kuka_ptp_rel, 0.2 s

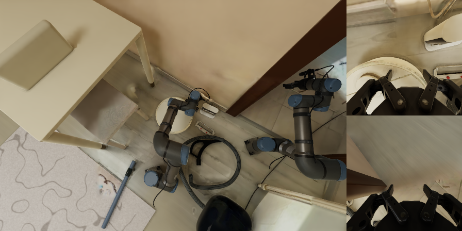R joints -108 -66 -106 -69 98 -18, 378 -705 428, 50 -2 -87, 1 -100 3, 88. L joints -124 -123 -83 -65 91 22, 495 -5 88, 0 2 -100, -83 -56 -1, 88. Camera 74 272 1504, 27 -7 -96, -27 -96 -1

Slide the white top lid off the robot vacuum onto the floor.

L: PTP_REL {A1 0.00, A2 -0.15, A3 -0.14, A4 0.29, A5 0.00, A6 0.00}
